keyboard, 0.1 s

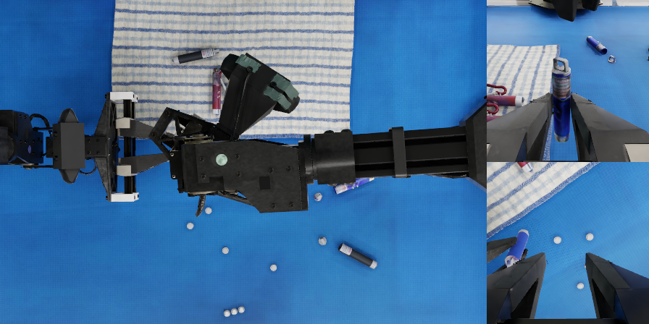R -25 726 9, 5 100 7, 84 -1 -55, 29. L -84 784 19, 100 3 1, 1 0 -100, 12. Camera 860, 1 100 0, 100 -1 0

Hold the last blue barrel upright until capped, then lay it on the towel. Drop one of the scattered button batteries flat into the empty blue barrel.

R> d13 s3 q2 L> r1 w3 q1 j2 x12
